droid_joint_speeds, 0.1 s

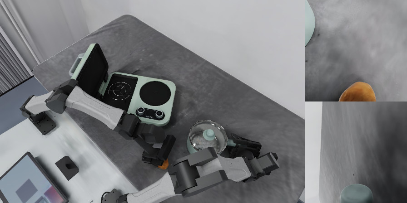R joints -31 134 89 -6 -51 48, 503 -428 51, 75 46 -48, -42 -23 -88, 56. L joints -66 144 119 -27 4 6, 234 -252 27, 18 -61 -77, -96 -29 0, 45. Camera -10 -447 918, 41 38 -83, 68 -73 0

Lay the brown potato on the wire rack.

[0.00, 0.00, 0.00, 0.00, 0.00, 0.00, 0.24, 0.00, -0.06, 0.31, -0.50, 0.00, 0.00, 1.00]
